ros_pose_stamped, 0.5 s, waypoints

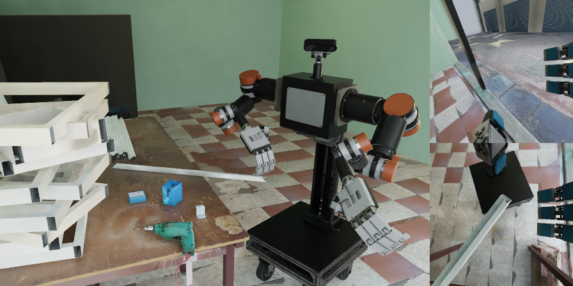R 412 -45 137, -35 -36 -87, -68 -54 50, 79, tips -101 -51 144, -124 -147 145, -98 -165 142, -69 -180 139. L 627 639 152, -75 44 -50, 46 88 10, 103, tips -103 48 144, -135 171 142, -105 185 141, -74 197 139. Base. Head 35 36. Camera 1770 1077 856, -64 -69 -34, -74 68 0
right_pose: {position: {x: 0.4119, y: -0.0455, z: 0.1370}, orientation: {x: 0.874, y: -0.412, z: -0.086, w: 0.245}}
right_gripper: {position: 0.0789}
right_thumb: {thumb_x: -0.1009, thumb_y: -0.0514, thumb_z: 0.1438}
right_index: {index_x: -0.1237, index_y: -0.1465, index_z: 0.1448}
right_middle: {middle_x: -0.0976, middle_y: -0.1654, middle_z: 0.1421}
right_ring: {ring_x: -0.0685, ring_y: -0.1796, ring_z: 0.1393}
left_pose: {position: {x: 0.6271, y: 0.6385, z: 0.1519}, orientation: {x: -0.180, y: -0.847, z: -0.160, w: 0.475}}
left_gripper: {position: 0.1035}
left_thumb: {thumb_x: -0.1027, thumb_y: 0.0480, thumb_z: 0.1439}
left_index: {index_x: -0.1346, index_y: 0.1710, index_z: 0.1422}
left_middle: {middle_x: -0.1046, middle_y: 0.1852, middle_z: 0.1411}
left_ring: {ring_x: -0.0736, ring_y: 0.1973, ring_z: 0.1392}
base: {forward: 0.0000, left: 0.0000, turn_left: 0.000}
head: {pan: 0.611, tilt: 0.628}

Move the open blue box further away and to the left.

right_pose: {position: {x: 0.4127, y: -0.0450, z: 0.1378}, orientation: {x: 0.874, y: -0.412, z: -0.085, w: 0.245}}
right_gripper: {position: 0.0807}
right_thumb: {thumb_x: -0.1010, thumb_y: -0.0518, thumb_z: 0.1436}
right_index: {index_x: -0.1228, index_y: -0.1453, index_z: 0.1448}
right_middle: {middle_x: -0.0967, middle_y: -0.1641, middle_z: 0.1420}
right_ring: {ring_x: -0.0683, ring_y: -0.1792, ring_z: 0.1393}
left_pose: {position: {x: 0.6264, y: 0.6375, z: 0.1515}, orientation: {x: -0.180, y: -0.847, z: -0.160, w: 0.475}}
left_gripper: {position: 0.1048}
left_thumb: {thumb_x: -0.1026, thumb_y: 0.0483, thumb_z: 0.1438}
left_middle: {middle_x: -0.1044, middle_y: 0.1850, middle_z: 0.1411}
left_ring: {ring_x: -0.0735, ring_y: 0.1972, ring_z: 0.1392}
base: {forward: 0.0064, left: -0.0244, turn_left: -0.038}
